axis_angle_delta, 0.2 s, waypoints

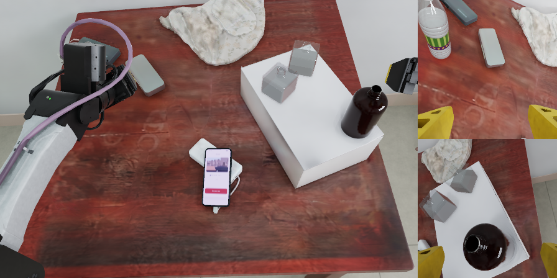R 451 -363 328, 73 25 -64, 5 -95 -32, 81. L 485 259 283, 76 11 -64, 35 -90 26, 62. Camera 4 -14 847, 51 7 -86, 3 -100 -6

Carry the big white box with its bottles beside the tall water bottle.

right position: 4.0 -0.4 1.4; rotation: 0.55 -0.80 0.24 8.6; gripper: 7.7
left position: 3.2 -2.5 -0.5; rotation: -0.47 -0.68 0.56 10.6; gripper: 5.9
